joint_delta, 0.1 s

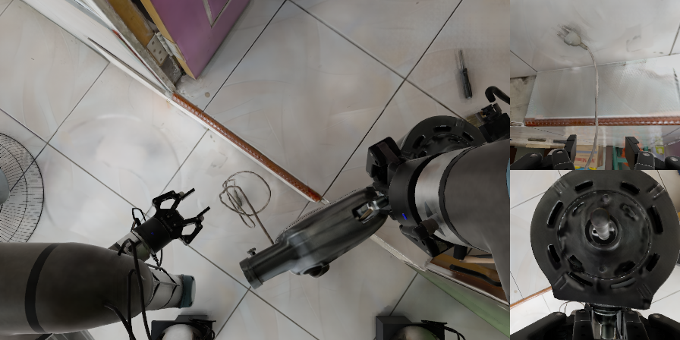R joints 105 -88 62 -64 -90 256, 413 -58 670, 0 0 -100, -87 -48 0, 28. L joints 90 -47 152 -247 -133 28, 400 257 230, 58 -68 -45, 76 65 -1, 56. Camera 412 106 1130, 8 1 -100, 1 -100 -1

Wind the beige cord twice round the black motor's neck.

R500500500500500500472 L420599455364567411501
